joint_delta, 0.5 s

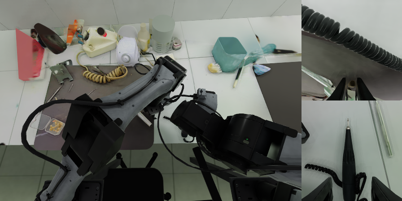R joints 55 99 71 -52 22 61, 251 -90 103, 41 -8 -91, -15 -99 2, 47. L joints -43 146 124 -90 -9 21, 305 88 19, -17 37 -91, -91 -40 1, 13. Camera 177 66 534, 31 -2 -95, -1 -100 1

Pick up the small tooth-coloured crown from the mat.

R500500500500500500499 L500493484508500500499
